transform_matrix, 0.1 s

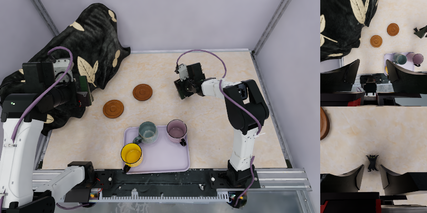R 443 -120 26, 54 36 -76, 56 -83 0, 53. L 247 297 284, 70 -5 -71, -1 -100 6, 87. Camera -113 -17 855, 49 2 -87, 0 -100 -2
right matrix: 0.626 0.558 0.544 0.443 0.424 -0.830 0.362 -0.120 0.654 0.004 -0.757 0.026; gripper: 0.053
left matrix: 0.716 -0.012 0.698 0.247 0.034 -0.998 -0.052 0.297 0.697 0.061 -0.715 0.284; gripper: 0.087

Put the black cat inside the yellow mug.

right matrix: 0.642 0.537 0.547 0.439 0.408 -0.844 0.349 -0.123 0.649 -0.001 -0.761 0.020; gripper: 0.052
left matrix: 0.716 -0.012 0.698 0.247 0.034 -0.998 -0.052 0.297 0.697 0.061 -0.714 0.284
